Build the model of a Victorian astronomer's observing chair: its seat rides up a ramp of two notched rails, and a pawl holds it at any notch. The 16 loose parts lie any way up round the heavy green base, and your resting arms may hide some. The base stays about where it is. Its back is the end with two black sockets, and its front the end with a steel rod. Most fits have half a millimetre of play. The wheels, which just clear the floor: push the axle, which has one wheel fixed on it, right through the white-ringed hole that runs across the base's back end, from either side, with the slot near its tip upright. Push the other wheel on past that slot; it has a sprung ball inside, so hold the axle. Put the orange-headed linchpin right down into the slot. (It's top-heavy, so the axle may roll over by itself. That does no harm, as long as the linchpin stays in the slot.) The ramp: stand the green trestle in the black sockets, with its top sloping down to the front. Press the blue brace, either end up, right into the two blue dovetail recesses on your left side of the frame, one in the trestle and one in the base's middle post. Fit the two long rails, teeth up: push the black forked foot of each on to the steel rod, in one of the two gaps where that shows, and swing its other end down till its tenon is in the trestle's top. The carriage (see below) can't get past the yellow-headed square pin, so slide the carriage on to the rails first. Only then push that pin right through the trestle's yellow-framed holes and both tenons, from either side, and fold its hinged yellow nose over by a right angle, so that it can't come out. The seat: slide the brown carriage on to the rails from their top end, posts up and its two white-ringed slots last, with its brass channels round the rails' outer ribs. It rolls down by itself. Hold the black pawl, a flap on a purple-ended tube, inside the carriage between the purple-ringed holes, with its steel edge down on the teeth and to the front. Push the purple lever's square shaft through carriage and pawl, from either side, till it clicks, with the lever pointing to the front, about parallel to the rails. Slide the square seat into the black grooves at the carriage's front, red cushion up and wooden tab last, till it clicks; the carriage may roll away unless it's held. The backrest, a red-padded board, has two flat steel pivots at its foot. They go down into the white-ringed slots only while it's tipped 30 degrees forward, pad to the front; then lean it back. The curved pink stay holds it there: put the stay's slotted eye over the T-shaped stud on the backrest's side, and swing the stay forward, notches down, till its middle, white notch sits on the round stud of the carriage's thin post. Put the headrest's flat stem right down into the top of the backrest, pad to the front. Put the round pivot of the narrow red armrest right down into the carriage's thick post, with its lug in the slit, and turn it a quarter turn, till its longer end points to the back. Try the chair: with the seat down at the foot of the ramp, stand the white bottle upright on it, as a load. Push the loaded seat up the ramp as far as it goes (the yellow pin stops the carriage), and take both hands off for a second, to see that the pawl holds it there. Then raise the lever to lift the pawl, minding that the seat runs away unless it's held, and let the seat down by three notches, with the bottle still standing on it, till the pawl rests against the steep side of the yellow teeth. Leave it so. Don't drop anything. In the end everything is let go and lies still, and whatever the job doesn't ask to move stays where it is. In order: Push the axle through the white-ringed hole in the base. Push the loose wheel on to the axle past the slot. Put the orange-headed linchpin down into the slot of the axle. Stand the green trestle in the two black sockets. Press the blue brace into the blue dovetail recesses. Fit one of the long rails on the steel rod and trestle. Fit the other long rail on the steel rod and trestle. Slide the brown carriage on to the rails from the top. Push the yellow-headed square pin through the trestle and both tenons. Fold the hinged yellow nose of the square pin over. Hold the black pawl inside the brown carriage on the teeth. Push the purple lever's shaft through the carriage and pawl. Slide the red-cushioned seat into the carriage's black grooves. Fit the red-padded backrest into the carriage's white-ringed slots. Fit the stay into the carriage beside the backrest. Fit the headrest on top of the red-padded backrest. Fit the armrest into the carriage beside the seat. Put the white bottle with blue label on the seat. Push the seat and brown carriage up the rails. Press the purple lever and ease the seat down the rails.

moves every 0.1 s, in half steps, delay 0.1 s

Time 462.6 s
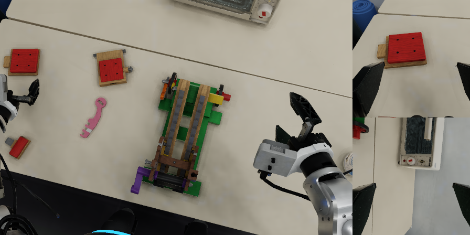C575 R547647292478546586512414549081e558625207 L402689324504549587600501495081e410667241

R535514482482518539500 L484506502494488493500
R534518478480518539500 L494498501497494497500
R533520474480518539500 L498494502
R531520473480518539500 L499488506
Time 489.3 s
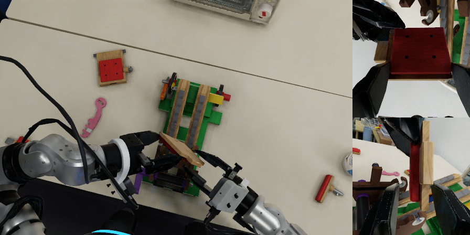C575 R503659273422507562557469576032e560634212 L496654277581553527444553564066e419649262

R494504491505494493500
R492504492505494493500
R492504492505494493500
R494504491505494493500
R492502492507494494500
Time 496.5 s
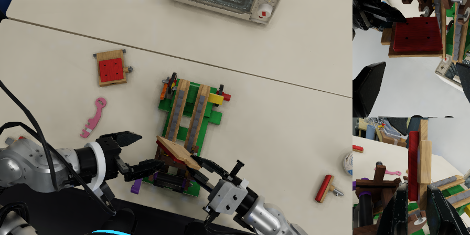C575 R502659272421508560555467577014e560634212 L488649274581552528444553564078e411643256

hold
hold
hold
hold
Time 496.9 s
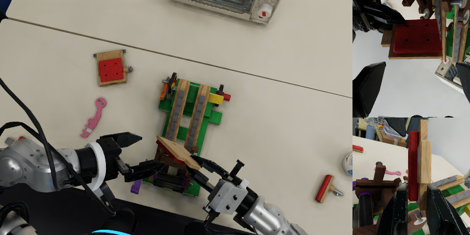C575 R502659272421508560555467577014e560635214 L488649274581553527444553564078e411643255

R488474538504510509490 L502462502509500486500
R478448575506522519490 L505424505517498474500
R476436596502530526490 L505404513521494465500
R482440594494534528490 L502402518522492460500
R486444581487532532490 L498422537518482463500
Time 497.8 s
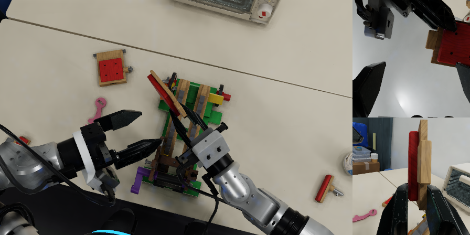C575 R496643295441493581581491558014e557640229 L488629282588519544454559566078e412647256

R487462523486510522490 L490512558508472488500
R487470513484506520490 L489512550514474491500
R489472507484504518490 L486516546517476492500
R484470504486502518490 L485516544519476494500
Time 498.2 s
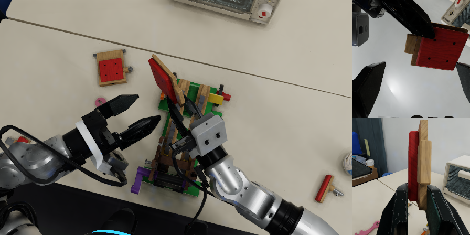C575 R494637298447494585584508553014e556639233 L486633292580511559448560560078e413652255

R488478503490502512490 L490506529516484496500
R491494498487500515490 L490504521521486495500
R493504495486500518490 L489506517525486494500
R492506494484498520490e498520502 L489506515527486494500
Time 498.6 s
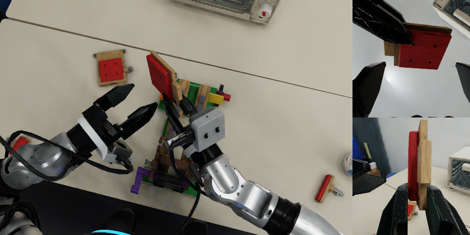C575 R493637298449498586584521550014e555639234 L484636297575503567444557560078e413658254

R495500497491498514490e498520502 L492496508522490497500
R498498498494500510490 L497494503518494498500
R498498498495500507490 L497494497516496498500e507520494
R500504498495500507490 L499496496516498498500
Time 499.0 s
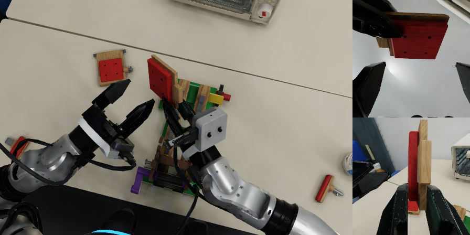C575 R493640297449501586582531548014e555642234 L483636298571495570442552563078e414662252

R502506498496500509490 L499494494516498498500
R500500500497500507490 L499494494512498499500
R496494501 L499494494508498500500
R496490501 L499492496506498501500
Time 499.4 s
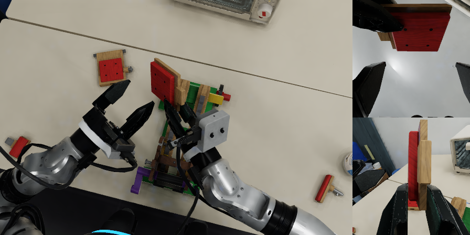C575 R493642297450503587581536546014e555643233 L483637298571491570442549565078e414665251

R496490501 L500492498
R496488501 L500494498
R496488501 L500494498
R496488501 L500494498
R496488501 L500494498
R496488501 L500494498
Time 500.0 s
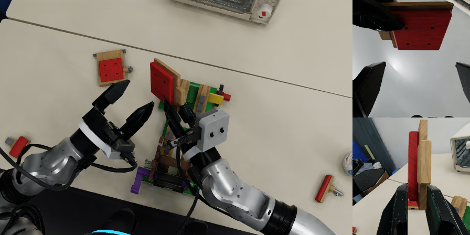C575 R493642297450503587581536546014e555643233 L483636298571491570442549565078e414665251

R496488501 L502494498
R498492500 L502496498
R498492500
R498492500
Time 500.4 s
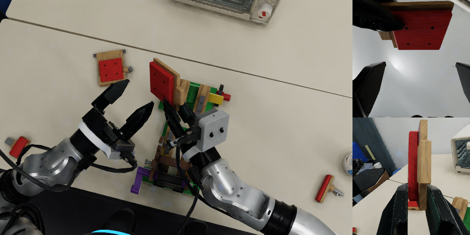C575 R493642297450503587581536546014e555643234 L483636298570490570441548565078e414665251

R498492500
R498492500
R498492500
R498494500
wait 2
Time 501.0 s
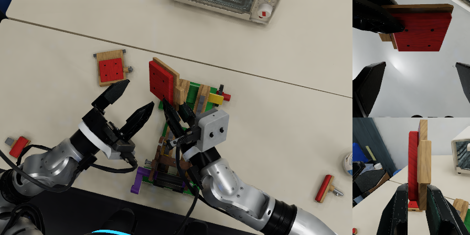C575 R493641297450502586581536546014e555643234 L483636298570490570441548566078e415664252

hold
L513498513
L526498525
L528502533497498503500
L517512523493498506500
L515512519495498503500
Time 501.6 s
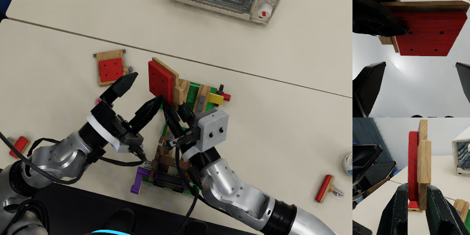C575 R493641297449502586581536547014e555643234 L487634301570489570442548566078e419664256

L514508517
L515502519
L510502518
L510504516
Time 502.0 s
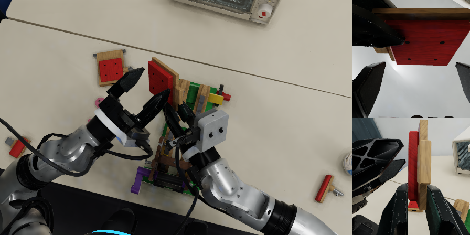C575 R493641297449501586581536547014e555643234 L490635304570490570442549565078e422664258

L509502514
L511502514
L508500510
L505502505
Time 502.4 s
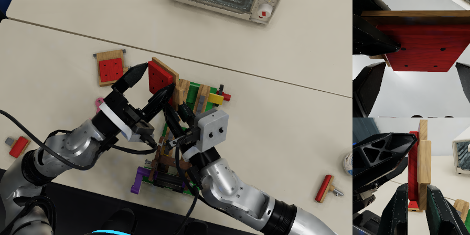C575 R493641297450501586581536547014e555643234 L492635306570491571441549565078e423664260

L500500502
hold
hold
L500500500500500500460
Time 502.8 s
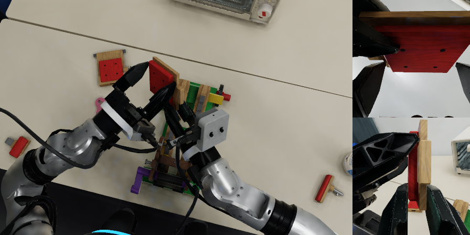C575 R493641297450502586581536546014e555643234 L492635306570491571441549565078e424664260

L500500500500500500460
L500500500500500500460
L500500500500500500460
L500500500500500500460
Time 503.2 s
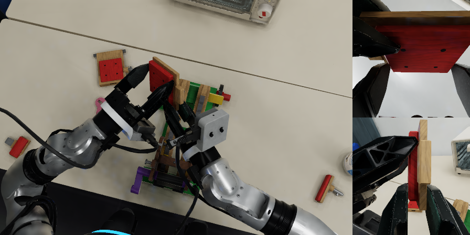C575 R493641297450502586581536546014e555643234 L492635306570490571441548565066e424664260

hold
R500500500500500500514
R502500500500500500514
R508500490500500500511
R516502480
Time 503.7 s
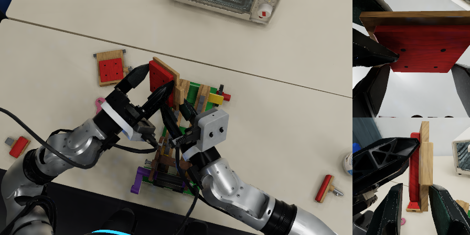C575 R493640297449501586581535547027e556642233 L492635306570491571441548565066e424664260

R521504473
R517506474
R513504477
R510504481
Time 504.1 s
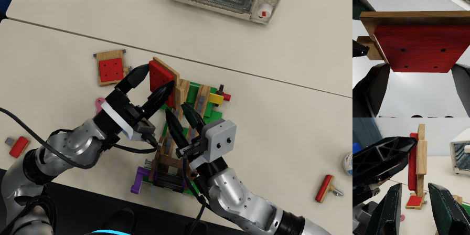C575 R496640292449500586581534548027e558641228 L492635306570491571441548565066e424664260

R511506483
R511508485e506506480
R511508487e506506480
R511506487
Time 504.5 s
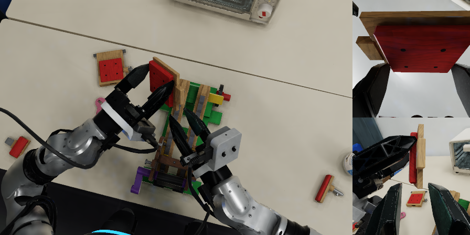C575 R498640290449500586581536547027e559640225 L492635306570491571441548565066e424664260

R508504490
R505508495
R504508499
R504510501494504501500
